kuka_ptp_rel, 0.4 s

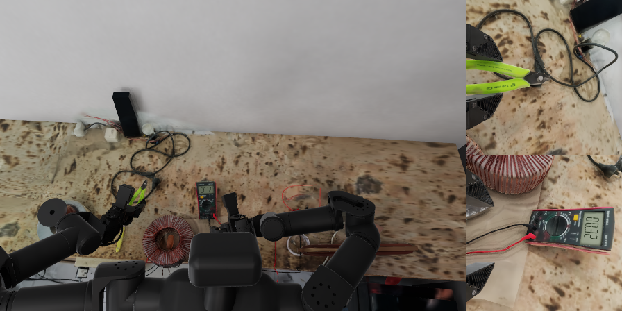R joints -74 -42 104 -136 -126 5 -66, 281 20 109, 27 33 -91, 38 -90 -21, 73. L joints -35 108 -68 -139 84 15 27, 357 371 142, 65 -4 -76, -26 -95 -17, 43. Camera -20 -27 1282, 46 2 -89, 6 -100 1

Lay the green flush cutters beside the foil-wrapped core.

R: PTP_REL {A1 5.75, A2 6.07, A3 5.77, A4 -1.56, A5 14.50, A6 5.09, A7 -5.77}
R: GRIP(73.7)
L: PTP_REL {A1 2.73, A2 -1.14, A3 -8.88, A4 13.67, A5 1.74, A6 -12.49, A7 -9.16}
L: GRIP(0.0)
